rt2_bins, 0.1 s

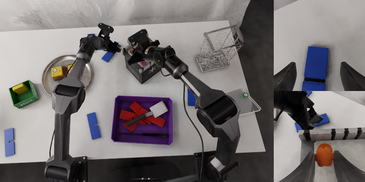R 484 5 190, 59 45 -68, 61 -80 0, 25. L 613 130 70, 54 -30 -79, -49 -87 0, 60. Camera -2 0 906, 38 1 -93, -4 -100 -2

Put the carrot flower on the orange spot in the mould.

0 128 128 128 128 128 128 220 128 128 128 128 128 128 101
